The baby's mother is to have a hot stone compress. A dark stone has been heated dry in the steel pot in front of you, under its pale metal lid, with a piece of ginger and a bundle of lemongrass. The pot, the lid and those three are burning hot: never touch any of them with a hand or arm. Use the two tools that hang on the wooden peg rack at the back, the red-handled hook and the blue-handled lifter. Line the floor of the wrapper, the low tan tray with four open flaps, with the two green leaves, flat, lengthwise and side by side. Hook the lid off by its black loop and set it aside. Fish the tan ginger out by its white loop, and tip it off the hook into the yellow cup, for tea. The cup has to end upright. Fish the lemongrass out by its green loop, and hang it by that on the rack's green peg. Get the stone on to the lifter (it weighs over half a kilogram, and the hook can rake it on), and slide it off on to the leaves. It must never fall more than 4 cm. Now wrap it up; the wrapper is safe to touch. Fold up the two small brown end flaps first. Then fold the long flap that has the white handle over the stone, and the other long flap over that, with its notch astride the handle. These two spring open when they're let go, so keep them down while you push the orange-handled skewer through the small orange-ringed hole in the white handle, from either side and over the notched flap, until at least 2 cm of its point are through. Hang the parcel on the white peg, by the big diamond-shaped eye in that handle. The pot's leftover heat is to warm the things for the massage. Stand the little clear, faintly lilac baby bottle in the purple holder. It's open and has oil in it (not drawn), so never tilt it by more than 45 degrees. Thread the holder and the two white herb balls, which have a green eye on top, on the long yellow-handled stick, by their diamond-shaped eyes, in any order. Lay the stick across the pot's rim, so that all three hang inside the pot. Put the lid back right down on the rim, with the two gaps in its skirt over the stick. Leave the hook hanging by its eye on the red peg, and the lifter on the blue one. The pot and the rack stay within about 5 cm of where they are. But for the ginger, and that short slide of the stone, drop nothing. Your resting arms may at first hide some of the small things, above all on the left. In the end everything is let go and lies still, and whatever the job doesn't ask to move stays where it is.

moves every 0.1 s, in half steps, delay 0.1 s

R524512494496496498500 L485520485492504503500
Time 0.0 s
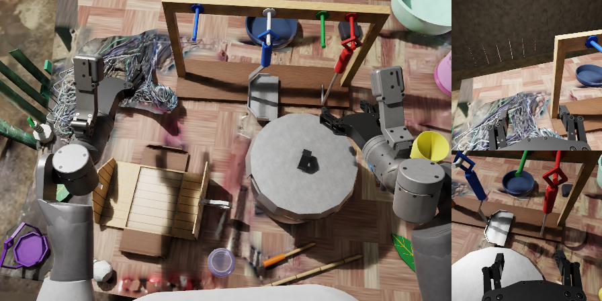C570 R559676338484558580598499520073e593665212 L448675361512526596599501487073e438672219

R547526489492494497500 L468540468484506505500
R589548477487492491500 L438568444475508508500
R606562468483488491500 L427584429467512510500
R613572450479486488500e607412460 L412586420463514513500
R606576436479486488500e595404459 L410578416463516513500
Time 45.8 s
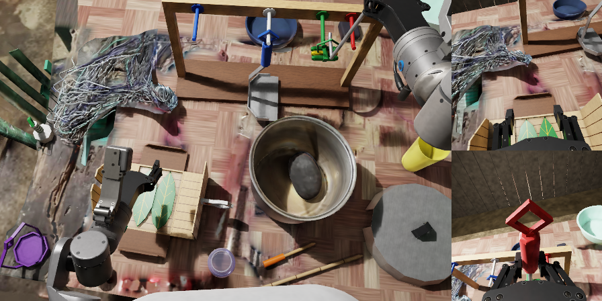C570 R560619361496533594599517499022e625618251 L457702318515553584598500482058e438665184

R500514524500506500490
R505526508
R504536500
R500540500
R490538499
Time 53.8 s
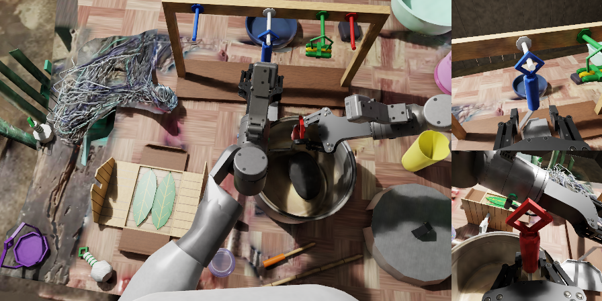C570 R536688327409542503494480598022e618633253 L522684364515524596599499485045e464669237

R512532495 L500496504
R517516489 L502496502
R525506486
R525502484 Le474494524
R527504482 Le468492528
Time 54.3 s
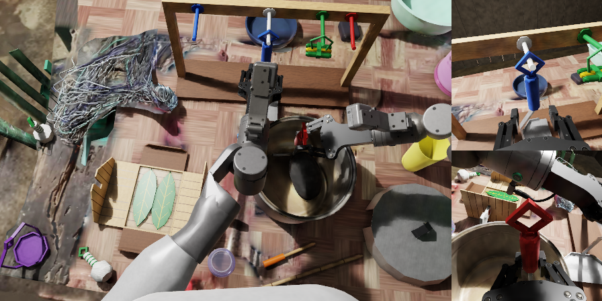C570 R539693326409542504495481598022e617634252 L522684364515525596599499485045e460669240

R527506482 L502494502
R527506482 L504496500
R527504482e517482489
R525504482e517480491 Le481492519
R527504482 Le478490524
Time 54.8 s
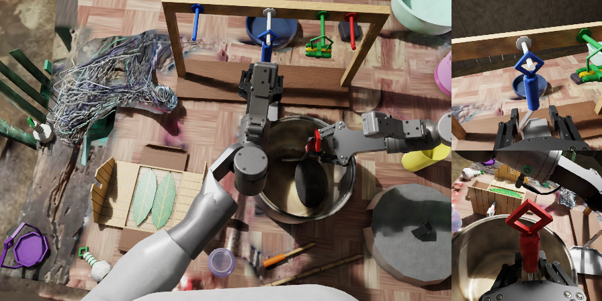C570 R545693322409542504495481598022e620632249 L522684364515524596599499485045e456668243

R512482493500504498490 L500494502
R500464502500506498490
R492448503500518504490
R494442504503530508490 Le487492515
R503466488505538520490 Le483490519
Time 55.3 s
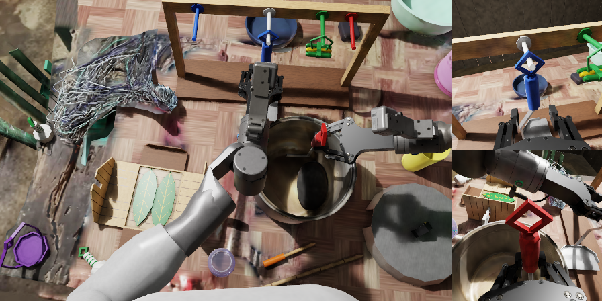C570 R546685323410541514506480598022e626626244 L522684364515524596599499485045e453667246

R507484479508544531490 L502496502
R517510463504548532490
R521518456502550532490
R524528450500552530490
R525530452498554528490 Le487492515
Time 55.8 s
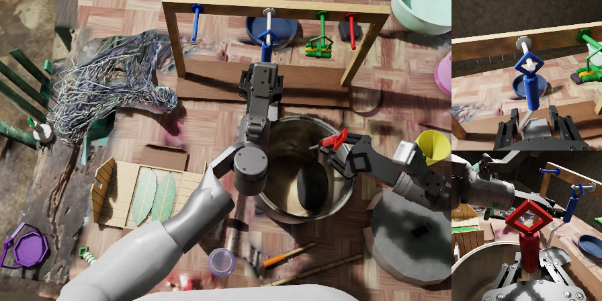C570 R550681319421510561559482579022e632621228 L522683364515524596599499484045e451665250

R523528454492554523490 L503504520500504502500e490484529
R521524458488556521490 L505504544500506504500
R517514463483556517490 L506508552500506502500
R516510467479556514490 L510506551500506500500
R516496471475554510490 L505506542
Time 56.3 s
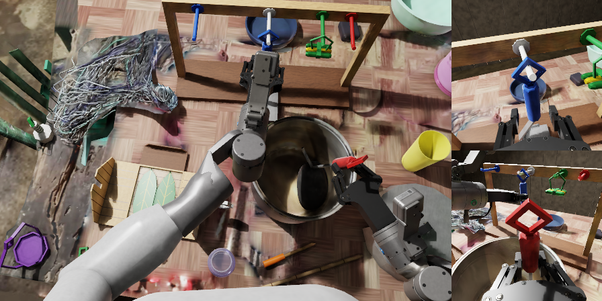C570 R559686311463509593593499537022e632624221 L524686373519525595598500480045e452661255

R514488475471552508490 L504504532
R514482479470544504490 L505502516e501484520
R511478483474536504490 L502500504e491488517
R507480489482524503490
R502484494488514503490
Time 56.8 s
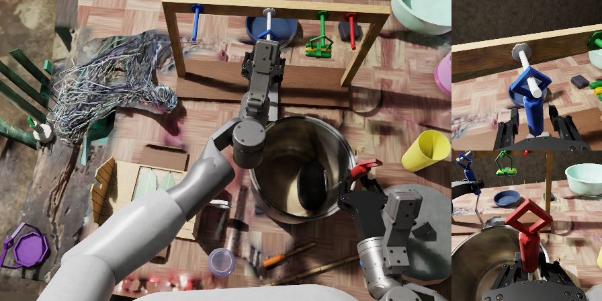C570 R564684307497530595600506501022e631625219 L524686377520525595598500480045e453658260

R500490498494508500490e497508488
R496492500e497508488
hold
hold
hold
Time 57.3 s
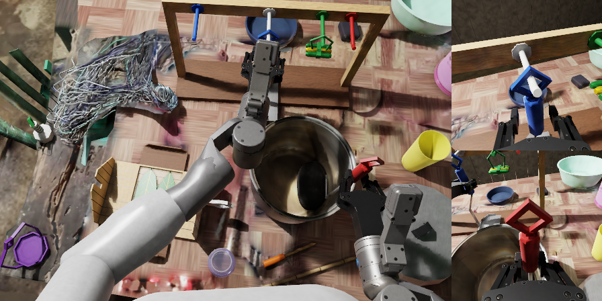C570 R564682306502534594600507495022e630627218 L524686377520525595598500480045e453658260

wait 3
L500500500500500500460
L500500500500500500460
L500500500500500500468
L500500500500500500478
L500500500502500500478
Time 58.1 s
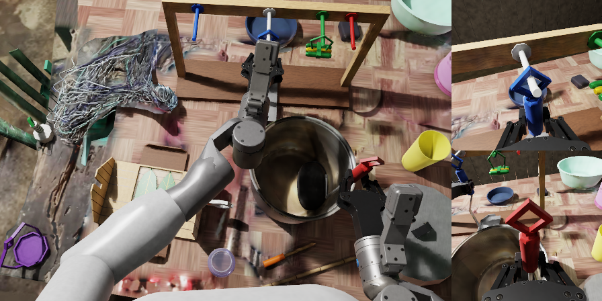C570 R563682306502534594600507495022e630627218 L524686377520525595598500480023e453658260

L500500500502500500478
L500494500
L500486498
L498484476
L497486456
